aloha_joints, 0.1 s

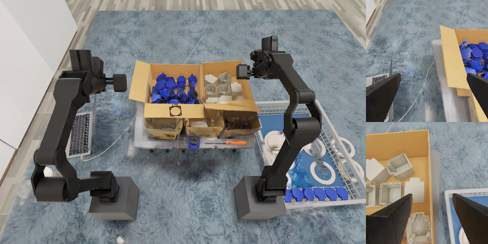R joints 1 105 94 -43 0 0, 480 -303 179, 60 1 -80, 1 -100 -1, 51. L joints -1 69 74 -44 0 1, 350 306 277, 77 -1 -64, -2 -100 -1, 86. Camera -197 15 822, 55 0 -84, 0 -100 0
[-0.011, 1.211, 1.291, -0.776, 0.005, 0.011, 1.00, 0.014, 1.827, 1.639, -0.747, -0.001, 0.005, 0.59]

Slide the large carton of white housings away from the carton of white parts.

[-0.011, 1.211, 1.291, -0.776, 0.005, 0.011, 1.00, 0.018, 1.887, 1.694, -0.757, 0.006, 0.004, 0.59]
